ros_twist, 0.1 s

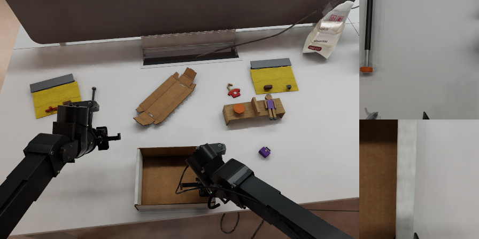R 350 -93 44, 28 -2 -96, -4 -100 0, 8. L 496 222 93, 54 -3 -84, 0 -100 3, 29. Camera 155 7 756, 50 -3 -87, -8 -100 0

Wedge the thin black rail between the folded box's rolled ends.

right_twist: {linear: {x: -0.005, y: 0.002, z: 0.000}, angular: {x: 0.00, y: 0.00, z: 0.00}}
right_gripper: {position: 0.000}
left_twist: {linear: {x: 0.103, y: 0.075, z: -0.031}, angular: {x: 0.01, y: -0.29, z: 0.08}}
left_gripper: {position: 0.030}
